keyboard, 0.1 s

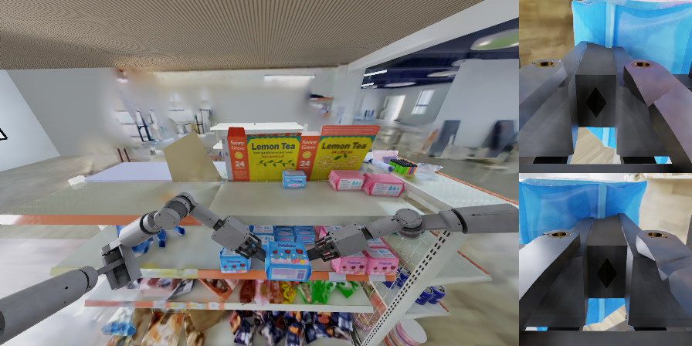R 171 516 350, -85 53 0, 53 84 -3, 0. L 10 511 349, 73 68 -7, 68 -73 6, 0. Base. Camera 769, -1 44 90, 100 1 0

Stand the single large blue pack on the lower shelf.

R> f5 w1 i1 L> a1 f5 w1 i1
